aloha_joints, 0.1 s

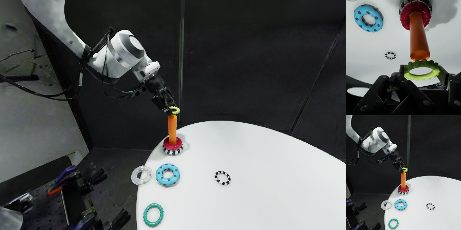R joints 30 11 -28 -127 -48 143 102, 600 -50 222, 27 -50 -82, 87 50 -1, 65. Camera 254 -417 473, 60 64 -48, 72 -69 -1
[0.530, 0.200, -0.488, -2.215, -0.830, 2.501, 1.784, 0.73]

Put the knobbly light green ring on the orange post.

[0.523, 0.253, -0.489, -2.219, -0.848, 2.558, 1.825, 0.59]
